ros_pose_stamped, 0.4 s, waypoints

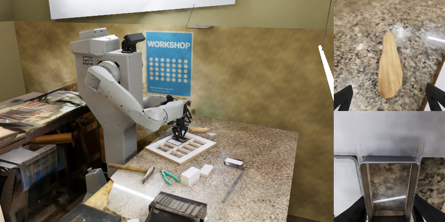R 399 96 32, 1 -8 -100, 35 93 -7, 51. L 404 295 91, 74 16 -65, 21 -98 0, 90. Base. Head -6 50. Camera 985 -1588 873, -35 87 -34, 93 37 0
right_pose: {position: {x: 0.3993, y: 0.0965, z: 0.0322}, orientation: {x: 0.180, y: 0.983, z: -0.038, w: 0.014}}
right_gripper: {position: 0.0511}
left_pose: {position: {x: 0.4038, y: 0.2948, z: 0.0910}, orientation: {x: -0.903, y: -0.097, z: -0.417, w: 0.046}}
left_gripper: {position: 0.0896}
base: {forward: 0.0000, left: 0.0000, turn_left: 0.000}
head: {pan: -0.106, tilt: 0.872}

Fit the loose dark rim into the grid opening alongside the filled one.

right_pose: {position: {x: 0.3997, y: 0.0945, z: 0.0346}, orientation: {x: 0.181, y: 0.983, z: -0.009, w: 0.011}}
right_gripper: {position: 0.0472}
left_pose: {position: {x: 0.4039, y: 0.2950, z: 0.0911}, orientation: {x: -0.903, y: -0.097, z: -0.417, w: 0.046}}
left_gripper: {position: 0.0894}
